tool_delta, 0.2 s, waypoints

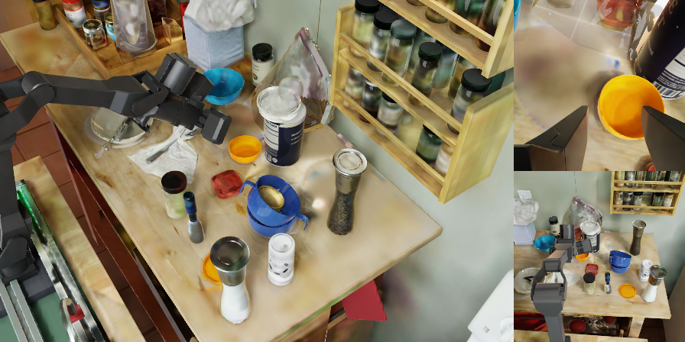R -89 892 952, 59 67 44, 70 -16 -69, 32. Camera 1001, 0 74 67, 100 0 0

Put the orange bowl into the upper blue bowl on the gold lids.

R493497535501499498501
